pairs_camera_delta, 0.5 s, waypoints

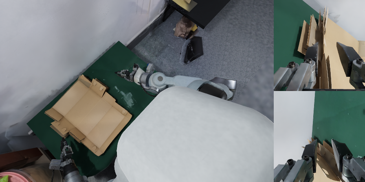R -124 -108 888, -79 -20 58, 46 43 78, 25. L -403 272 765, -52 -64 57, 46 -77 -45, 29. Camera 1194, 0 -27 -96

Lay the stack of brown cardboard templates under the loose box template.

R: position x=+0 y=+0 z=+0 grip=+1 | L: position x=-4 y=+12 z=-63 rotation rx=+0.2 ry=-0.8 rz=+0.2 grip=+1
